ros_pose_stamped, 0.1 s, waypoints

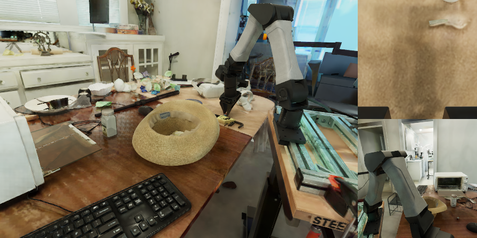R 216 -279 18, -12 -32 -94, -92 38 -1, 13. Camera 169 671 389, 27 -87 -41, -95 -32 5
pose: {position: {x: 0.2158, y: -0.2792, z: 0.0184}, orientation: {x: 0.547, y: -0.819, z: 0.099, w: 0.142}}
gripper: {position: 0.0130}

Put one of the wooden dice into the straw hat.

pose: {position: {x: 0.2158, y: -0.2791, z: 0.0184}, orientation: {x: 0.549, y: -0.818, z: 0.097, w: 0.142}}
gripper: {position: 0.0000}
